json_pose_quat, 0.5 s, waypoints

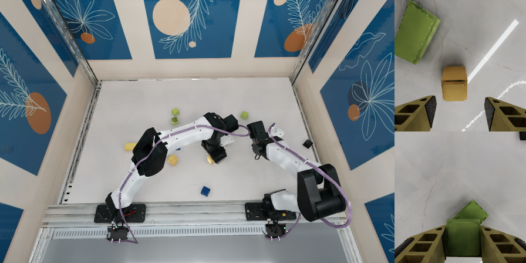R 267 -324 67, 43 -42 -80, -70 -72 0, 31. L 228 -81 67, -3 -6 -100, -83 -56 6, 53. Camera -176 -5 939, 52 -1 -86, -2 -100 0
{"right": {"position": [0.267, -0.324, 0.067], "rotation": [0.122, 0.878, -0.356, 0.296], "gripper": 0.031}, "left": {"position": [0.228, -0.081, 0.067], "rotation": [0.033, 0.882, -0.470, -0.002], "gripper": 0.053}}

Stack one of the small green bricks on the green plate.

{"right": {"position": [0.270, -0.333, 0.073], "rotation": [0.131, 0.868, -0.364, 0.310], "gripper": 0.027}, "left": {"position": [0.231, -0.074, 0.070], "rotation": [0.004, 0.884, -0.467, 0.001], "gripper": 0.054}}
